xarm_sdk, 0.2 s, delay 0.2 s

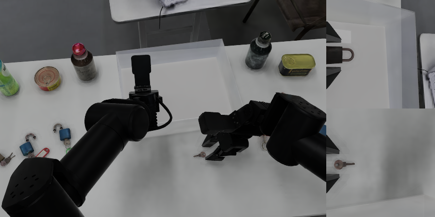R 457 -110 28, -3 46 -89, 100 6 0, 32. L 645 56 41, 65 -2 -76, -3 -100 0, 39. Camera 142 55 870, 48 -5 -88, -11 -99 0
right.set_servo_cartesian([456.6, -110.3, 27.8, 180.0, -27.7, 93.2])
right.set_gripper_position(252)
left.set_servo_cartesian([645.1, 55.5, 40.7, 180.0, -40.4, -1.7])
left.set_gripper_position(309)

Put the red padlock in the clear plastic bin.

right.set_servo_cartesian([463.7, -140.0, 67.8, 180.2, -28.3, 76.1])
right.set_gripper_position(264)
left.set_servo_cartesian([585.1, 58.9, 120.1, 180.0, -40.2, -2.7])
